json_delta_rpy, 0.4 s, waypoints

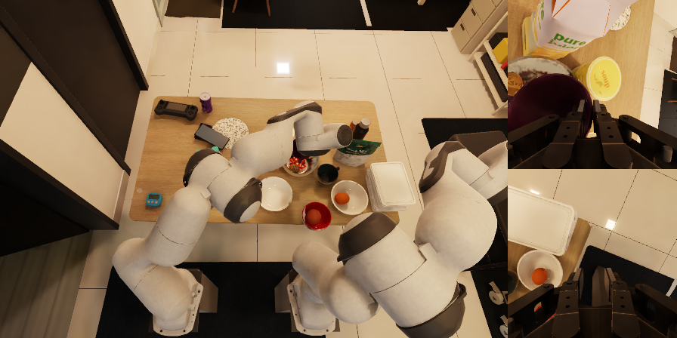R 242 -635 364, 1 -1 -100, -93 -37 0, 26. L 590 -234 207, 51 26 -82, 83 12 55, 9. Camera -97 -11 1257, 45 -2 -89, 0 -100 2

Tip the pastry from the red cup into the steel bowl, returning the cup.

{"right": {"position": {"x": -0.1, "y": 0.0, "z": -0.1}}, "left": {"position": {"x": -38.7, "y": 17.9, "z": 21.1}, "rotation": {"roll": 1.6, "pitch": 8.7, "yaw": 7.7}, "grip": 0.00}}
